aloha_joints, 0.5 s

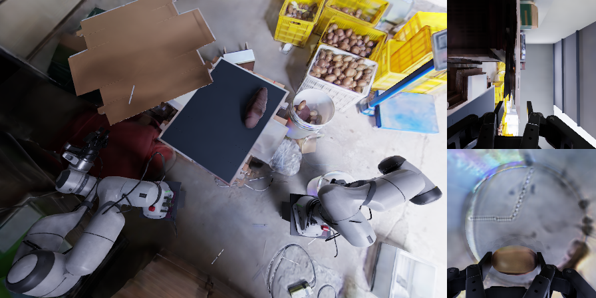R joints -55 78 -15 -124 -37 200 -80, 109 -753 40, -8 6 -99, 82 -57 -10, 70. L joints -5 -62 97 -158 -35 131 40, 299 724 623, 94 -35 3, -3 0 100, 40. Camera 24 10 1466, 26 6 -96, 10 -99 -4
[-0.089, -1.079, 1.694, -2.757, -0.611, 2.280, 0.702, 0.45, -0.966, 1.367, -0.254, -2.161, -0.648, 3.489, -1.400, 0.79]

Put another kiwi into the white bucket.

[-0.089, -1.079, 1.694, -2.757, -0.611, 2.280, 0.702, 0.45, -0.951, 1.358, -0.261, -2.174, -0.641, 3.488, -1.395, 0.89]
